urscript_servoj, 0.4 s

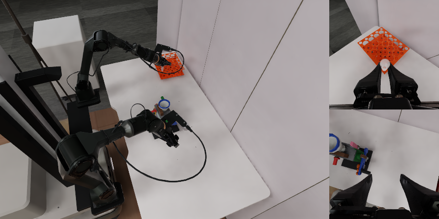R joints 18 80 -56 -3 44 4, 320 -207 199, 41 13 -90, 29 -96 0, 72. L joints -10 116 -78 58 43 -93, 492 356 143, 50 50 -71, 70 -72 -1, 16. Camera 134 -627 959, 22 58 -78, 93 -36 0
servoj([0.3080, 1.3899, -0.9691, -0.0532, 0.7602, 0.0617]) # right
rq_move(69) # right
servoj([-0.1717, 2.0161, -1.3650, 1.0182, 0.7480, -1.6208]) # left
rq_move(215) # left

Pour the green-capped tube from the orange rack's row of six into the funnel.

rq_move(67) # right
servoj([-0.1756, 2.0270, -1.3543, 1.0438, 0.7331, -1.6556]) # left
rq_move(255) # left
